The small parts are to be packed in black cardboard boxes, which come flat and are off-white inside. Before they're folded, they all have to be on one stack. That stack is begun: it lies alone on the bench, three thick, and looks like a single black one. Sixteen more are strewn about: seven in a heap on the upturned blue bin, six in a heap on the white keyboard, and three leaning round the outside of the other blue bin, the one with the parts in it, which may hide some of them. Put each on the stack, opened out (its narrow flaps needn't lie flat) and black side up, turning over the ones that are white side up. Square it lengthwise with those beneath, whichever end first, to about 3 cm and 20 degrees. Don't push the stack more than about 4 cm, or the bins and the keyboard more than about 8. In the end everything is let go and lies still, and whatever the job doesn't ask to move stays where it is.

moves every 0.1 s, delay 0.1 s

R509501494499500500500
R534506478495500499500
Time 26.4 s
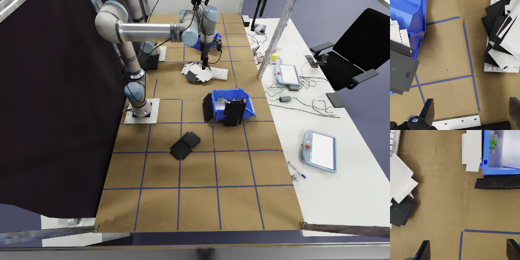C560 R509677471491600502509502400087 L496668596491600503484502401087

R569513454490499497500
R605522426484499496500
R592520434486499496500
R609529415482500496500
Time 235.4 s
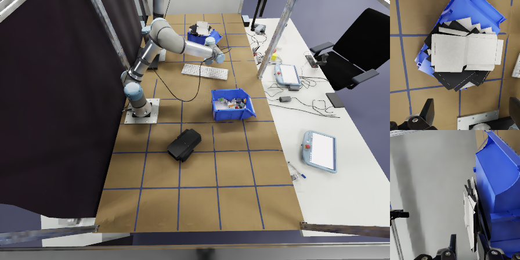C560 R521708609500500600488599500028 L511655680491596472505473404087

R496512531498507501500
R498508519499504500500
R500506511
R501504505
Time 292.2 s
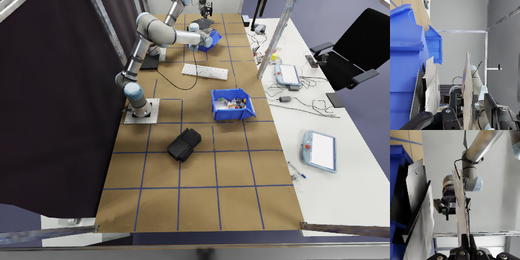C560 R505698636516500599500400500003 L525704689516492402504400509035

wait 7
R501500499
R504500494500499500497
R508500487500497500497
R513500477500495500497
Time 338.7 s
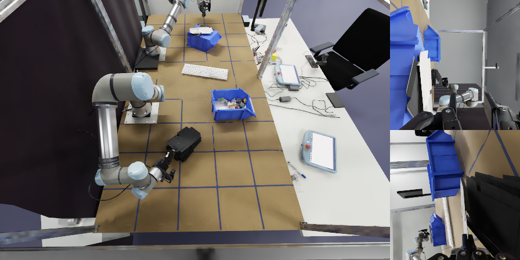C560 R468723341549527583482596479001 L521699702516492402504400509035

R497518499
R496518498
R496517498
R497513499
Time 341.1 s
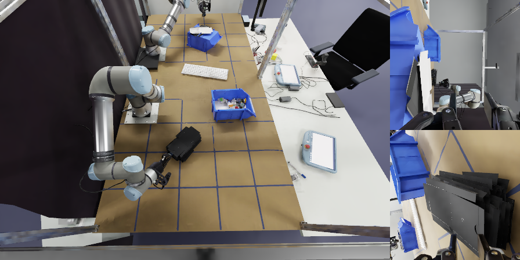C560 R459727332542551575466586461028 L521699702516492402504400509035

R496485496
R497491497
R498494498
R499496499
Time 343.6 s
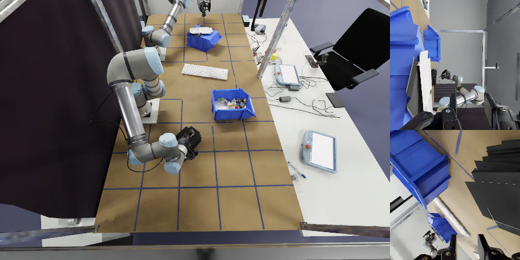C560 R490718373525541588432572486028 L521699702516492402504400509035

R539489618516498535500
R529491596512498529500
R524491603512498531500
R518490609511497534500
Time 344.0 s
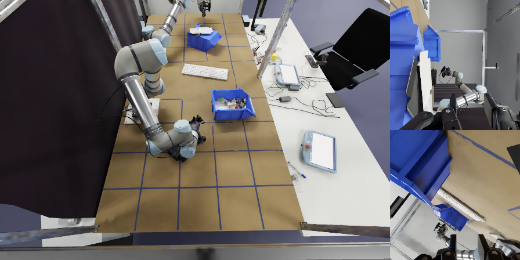C560 R499716398514535593416554493028 L521699702516492402504400509035

R512489620511496538500
R506489628510495541500
R498489629509495542500
R491489625507494542500
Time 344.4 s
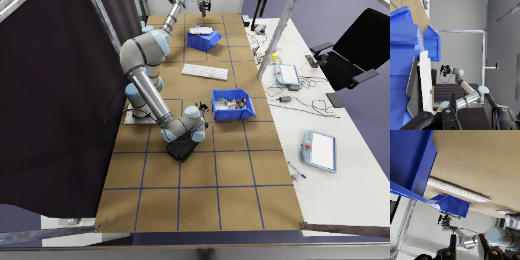C560 R502713425502529596404527494028 L521699702516492402504400509035

R485490617505494540500
R480490607503494538500
R477491596502494535500
R476493584501495531500
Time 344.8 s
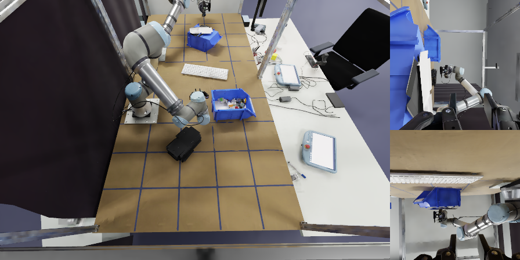C560 R499710454488523597401494489028 L521699702516492402504400509035

R477494570500495526500
R480495555500496521500
R484497540500497515500
R489498525500498510500
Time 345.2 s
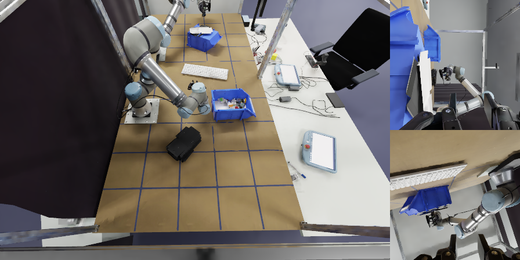C560 R494709471479519596405472485028 L521699702516492402504400509035

R494499515500499506500
R497499508500500503500
R499500504
R499500502
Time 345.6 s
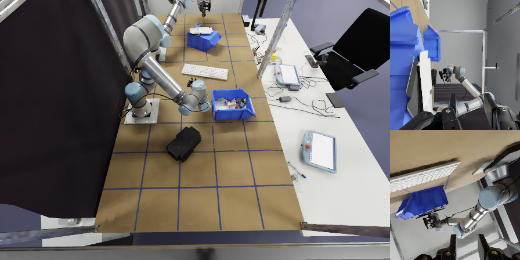C560 R492709476477518596407466484028 L521699702516492402504400509035

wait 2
R501500503
R506498510500501502500
R513495521501502504500
R521492535502503507500
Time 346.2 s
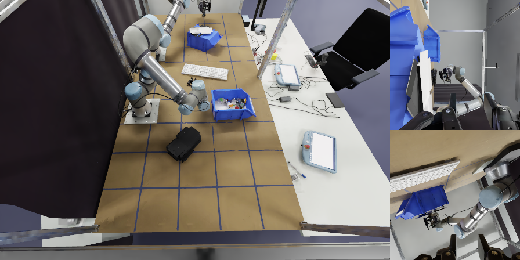C560 R492708477477517596408465485028 L521699702516492402504400509035

R530489549503505510500
R536487565504507514500
R541485580505508517500
R544484595505509520500
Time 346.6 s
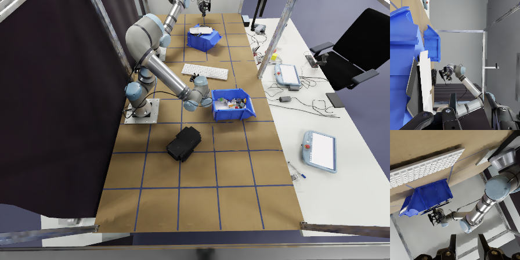C560 R498706488480514597410458487028 L521699702516492402504400509035

R545483608506510523500
R544484620506511526500
R533488595504509521500
R529490602504509523500
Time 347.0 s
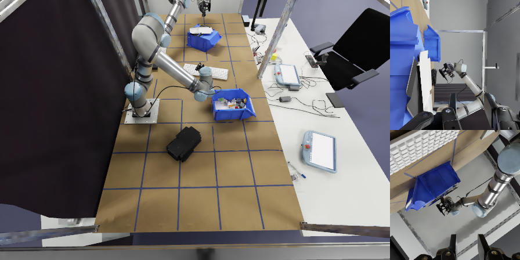C560 R509702513486506599418443492028 L521699702516492402504400509035

R524493610503509525500
R520495626503510529500
R514497602503508524500
R509500610502509526500
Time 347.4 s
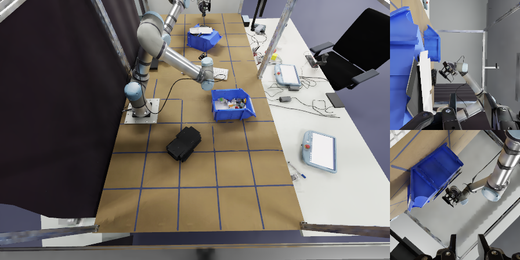C560 R515699539493501600431428496028 L521699702516492402504400509035

R501503616502510527500
R493507628501511530500
R492507602500508524500
R484510606500509525500
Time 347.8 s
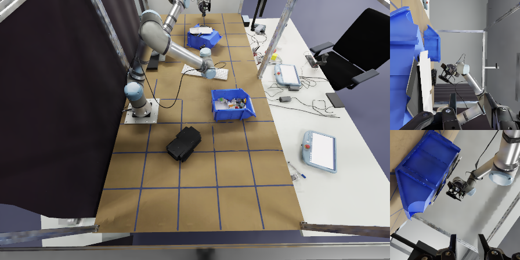C560 R515700567501499600449414500028 L521699702516492402504400509035

R476513607499509525500
R467517613499510527500
R459520614498510528500
R452523609498510527500
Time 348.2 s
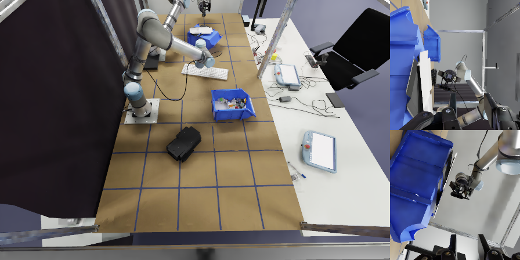C560 R510702593509501600469405504028 L521699702516492402504400509035

R448524600498510525500
R447523588497510522500
R449522575497509519500
R453520562498508516500
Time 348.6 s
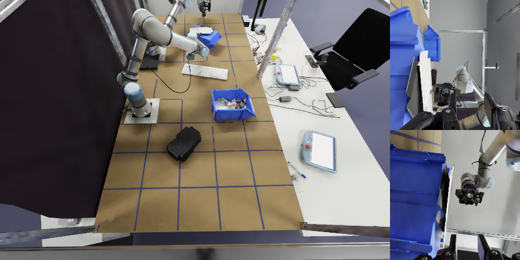C560 R498707617517505598490401507028 L521699702516492402504400509035

R461516548498506512500
R471512534499504509500
R482508521499502505500
R490505512499501503500
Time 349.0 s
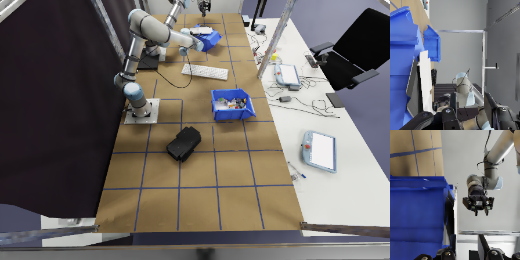C560 R488711630521509597502400509028 L521699702516492402504400509035

R495504506
R498503503
R499502502
hold
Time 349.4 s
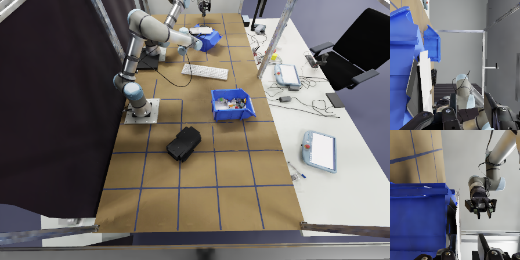C560 R486712632522510597503401510028 L521699702516492402504400509035

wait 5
R502501505
R504502511501500501500
R505504516
R506505520
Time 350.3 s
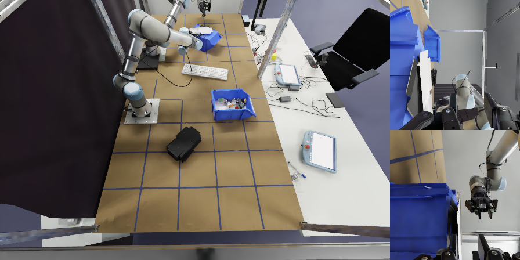C560 R486713633522510597504401510028 L521699702516492402504400509035

R505505520
R505504521
R505503522
R505503523
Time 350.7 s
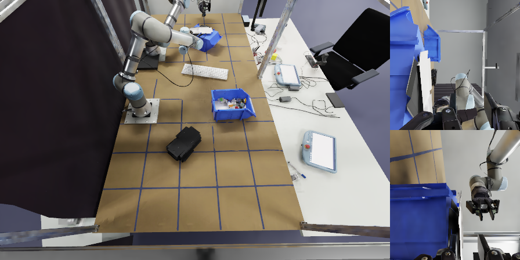C560 R487714638522510597504401509028 L521699702516492402504400509035

R505502523
R505502521
R504502516
R503501512
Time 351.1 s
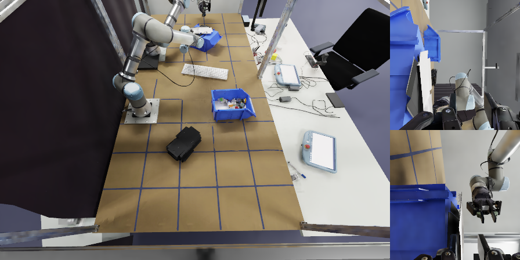C560 R489714643522510597504401509028 L521699702516492402504400509035

R502501509500499501472
R501501507500499501472
R501499505500499501472
R500498503
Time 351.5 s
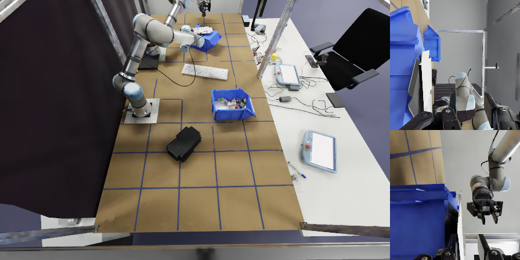C560 R489715646521510597505401509024 L521699702516492402504400509035

R500497501500500500480
R499497501500500500494
R499491499
R500486497
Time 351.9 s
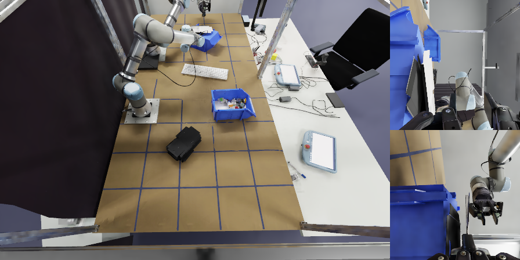C560 R489715646521510597505401509001 L521699702516492402504400509035

R501480495
R501478495
R501477494
R501476494
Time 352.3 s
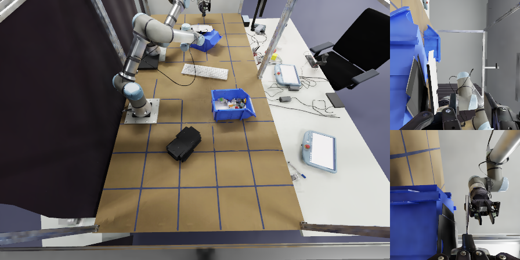C560 R489711646521510597505401510001 L521699702516492402504400509035

R501475493
R501477493
R501482495
R500488496
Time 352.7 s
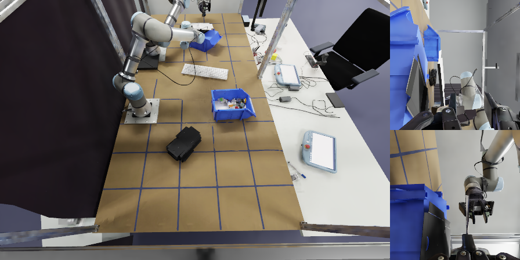C560 R490706645521510597505401509001 L521699702516492402504400509035

R500493498
R500495498
R500497499
R500497499
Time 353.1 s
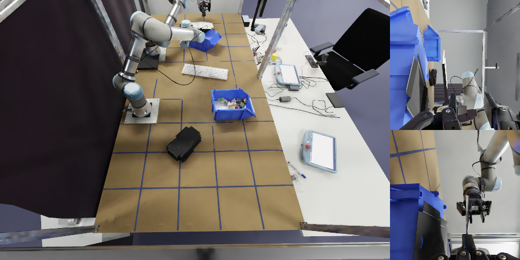C560 R490704644521510597505401509001 L521699702516492402504400509035

R500498499
hold
hold
hold
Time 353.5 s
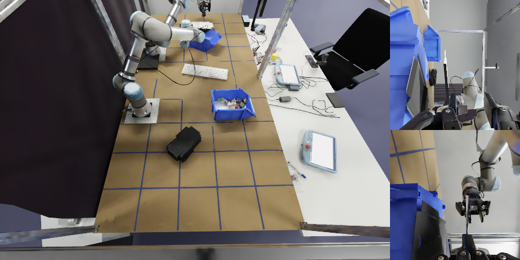C560 R490704644521510597505401509001 L521699702516492402504400509035

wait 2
R502499499501500499499
R507496495501498496499
R515491488501496492499
R524485479501494487499
R534479468501492482499
R543474456501490476499
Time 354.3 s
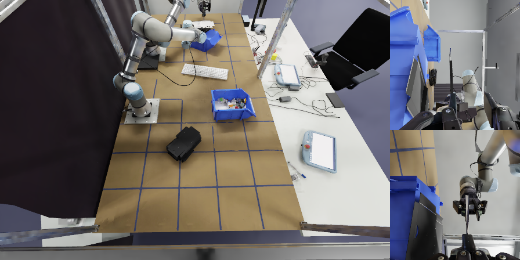C560 R493702641519508598499400509001 L521699702516492402504400509035

R549470443501488471499
R554466430501486466499
R555464416502485461499
R555463403503484457499
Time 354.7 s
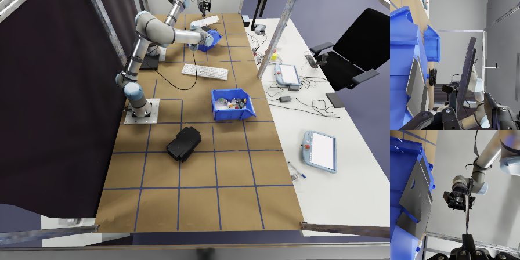C560 R504695629511504599476403506001 L521699702516492402504400509035

R552463390503483453499
R538472412503487463499
R534474403503487461499
R529476394504486459499
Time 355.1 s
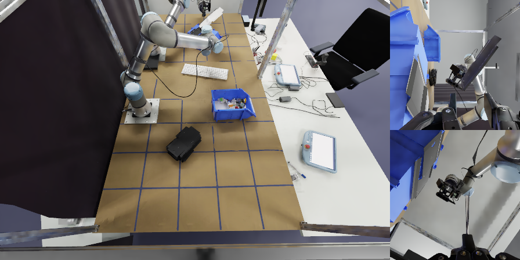C560 R517686606498500600443418498001 L521699702516492402504400509035

R527477377504485454499
R520483400503488463499
R515486390503487461499
R510488383503486460499
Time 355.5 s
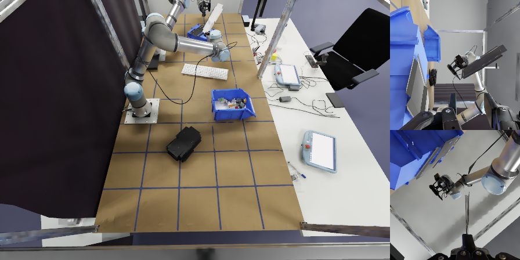C560 R524681580486499599420442488001 L521699702516492402504400509035

R505490370504485457499
R502493395503488466499
R498495391504487465499
R493496390504487466499
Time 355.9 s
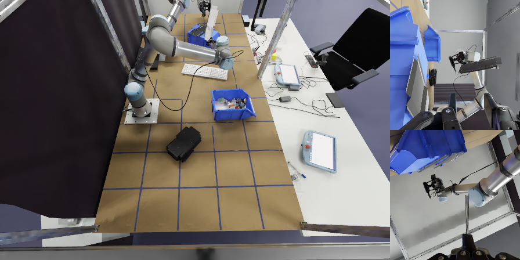C560 R526678552475502597407471477001 L521699702516492402504400509035

R489498384504486465499
R486499384503486466499
R484500391503487468499
R484502404503488473499
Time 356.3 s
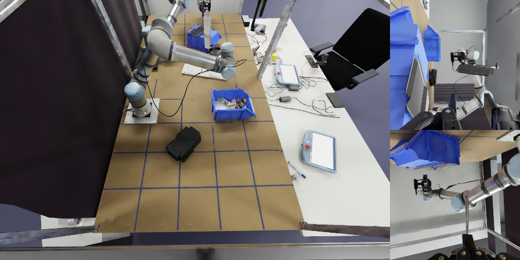C560 R524677525466507594406498466001 L521699702516492402504400509035

R485502422502490478499
R488502443502493485499
R492501463501495490499
R496501479500497495499
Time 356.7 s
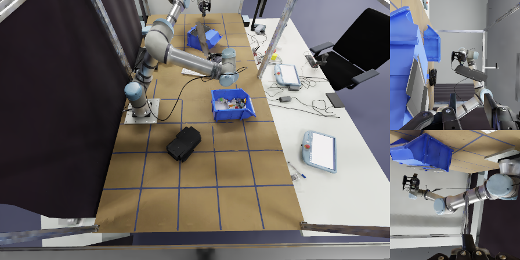C560 R521678505460513591411517458001 L521699702516492402504400509035

R498501489500499497499
R499500495
R500500498
hold
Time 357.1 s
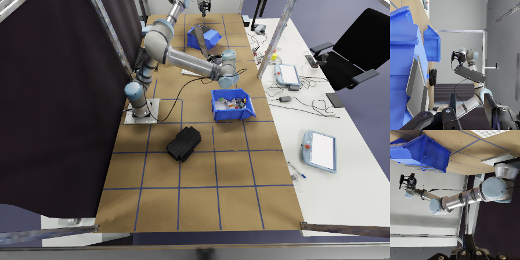C560 R520678502459514590412520457001 L521699702516492402504400509035

hold
R500501498500499499499
R500503492501498497499
R499507482502495493499
R499512470503492489499
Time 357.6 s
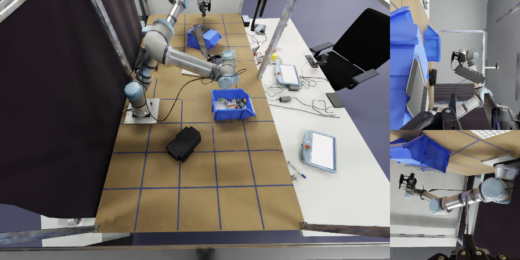C560 R520678501458514590413522456001 L521699702516492402504400509035

R498518456504489484499
R497523443506486479499
R496528429508483475499
R494533417509480472499
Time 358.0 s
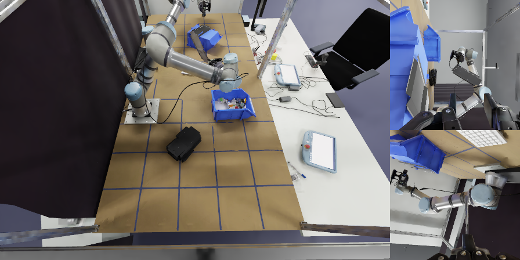C560 R519682491453517587420534450001 L521699702516492402504400509035

R492536405511477470499
R490540394513474469499
R487542384514472468499
R485544376516470469499
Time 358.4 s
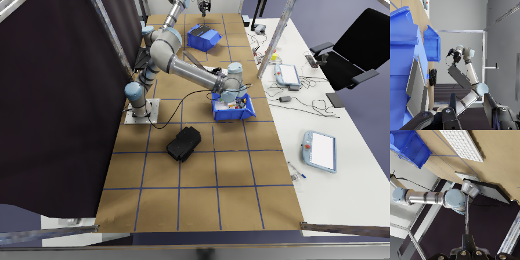C560 R518690469442522579442556441001 L521699702516492402504400509035

R488534403513477477499
R486534399514476478499
R484535394515475478499
R481537382517472477499
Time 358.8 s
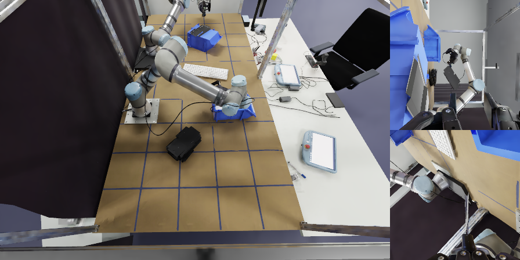C560 R514699443432528568470573439001 L521699702516492402504400509035

R478539373519470477499
R483530401515476483499
R481529401515476485499
R480528402515477487499
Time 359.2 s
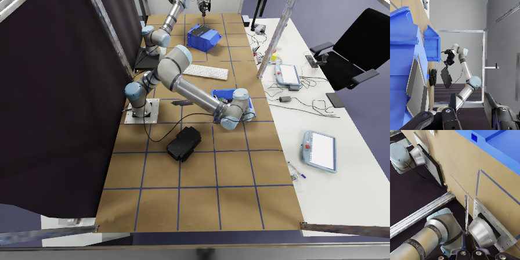C560 R510707416423532555497585447001 L521699702516492402504400509035

R479528398516476487499
R478527398517476489499
R479525405516477490499
R481521417514480492499
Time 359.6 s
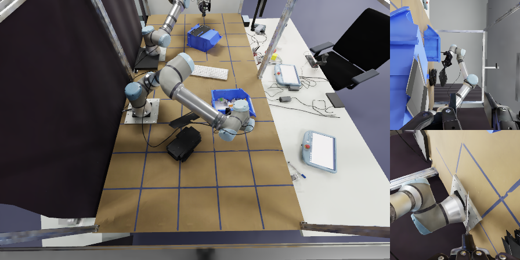C560 R505714392417534544516590460001 L521699702516492402504400509035

R484517432511484494499
R488513450508488496499
R493509468505493498499
R496506482503496499499
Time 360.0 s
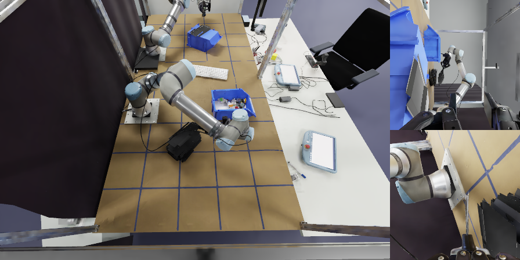C560 R501718374413535535526592472001 L521699702516492402504400509035

R498503491
R500502496
R500502498
hold
